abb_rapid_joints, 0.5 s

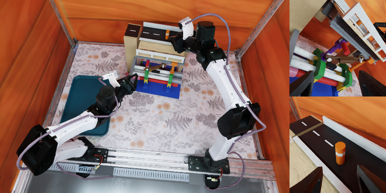R joints 21 104 106 -24 -18 -7, 504 -78 348, 72 58 -37, 62 -78 -1, 44. L joints -35 65 28 35 -8 -47, 331 105 250, 89 -46 -5, -28 -63 72, 58. Camera -135 19 940, 47 2 -88, 8 -100 2
T_ROB_R: MoveAbsJ [20.5,104.5,106.1,-24.3,-18.3,-7.3], vmax, fine, tool0;
T_ROB_R: g_MoveTo 44.3;
T_ROB_L: MoveAbsJ [-35.1,65.0,28.1,34.6,-8.0,-46.6], vmax, fine, tool0;
T_ROB_L: g_MoveTo 57.5;

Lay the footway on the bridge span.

T_ROB_R: MoveAbsJ [20.8,104.6,106.3,-23.4,-17.6,-7.0], vmax, fine, tool0;
T_ROB_R: g_MoveTo 45.1;
T_ROB_L: MoveAbsJ [-18.6,53.2,26.2,6.2,21.0,-0.9], vmax, fine, tool0;
T_ROB_L: g_MoveTo 58.5;
